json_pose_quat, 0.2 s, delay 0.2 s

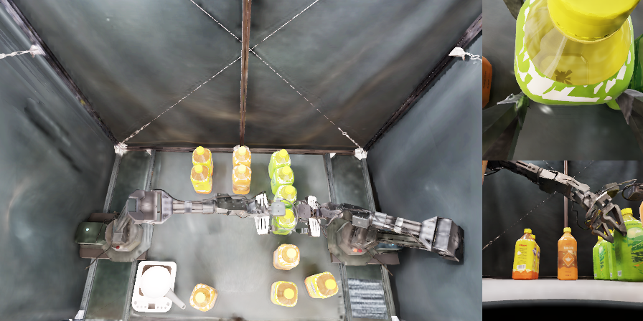R 62 -215 123, 3 63 -77, 100 -1 3, 69. L 62 -143 129, 0 -66 -75, 100 2 -2, 69. Camera -214 13 1251, 43 -1 -90, 1 -100 2
{"right": {"position": [0.062, -0.215, 0.123], "rotation": [0.225, -0.666, -0.666, -0.250], "gripper": 0.069}, "left": {"position": [0.062, -0.143, 0.129], "rotation": [0.247, 0.653, 0.669, -0.255], "gripper": 0.069}}

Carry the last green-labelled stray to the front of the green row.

{"right": {"position": [0.061, -0.215, 0.124], "rotation": [0.234, -0.671, -0.659, -0.247]}, "left": {"position": [0.062, -0.135, 0.128], "rotation": [0.250, 0.657, 0.665, -0.250]}}
